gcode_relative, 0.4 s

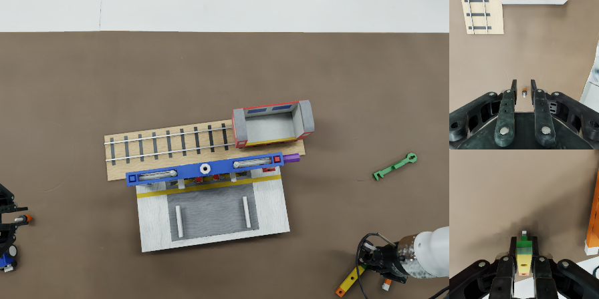R 276 -365 21, -28 24 -93, -65 -76 0, 18. L 416 402 260, 0 0 -100, -99 -14 0, 23. Camera 454 15 873, 15 -1 -99, 0 -100 1

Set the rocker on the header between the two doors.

T1 G91 G1 X0.5 Y0.4 Z9.6 A0.0 B0.0 C0.0 S0.0
T2 G91 G1 X0.5 Y-4.1 Z0.1 A-2.3 B0.9 C2.4 S32.5
